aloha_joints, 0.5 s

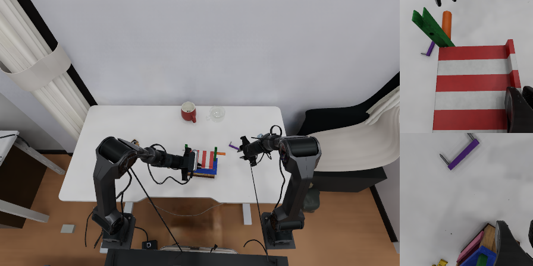R joints 4 113 -47 56 21 20, 338 -209 124, 23 32 -92, -88 -34 -34, 24. L joints -31 116 -42 66 -34 -3, 257 -1 156, 12 -72 -69, -96 9 -26, 5. Camera -135 -16 1090, 52 1 -85, 1 -100 -1
[-0.542, 2.016, -0.738, 1.146, -0.597, -0.051, 0.05, 0.069, 1.981, -0.823, 0.980, 0.358, 0.352, 0.24]

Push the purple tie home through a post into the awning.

[-0.542, 2.016, -0.738, 1.146, -0.597, -0.051, 0.00, -0.035, 2.048, -0.847, 1.150, 0.486, 0.514, 0.23]
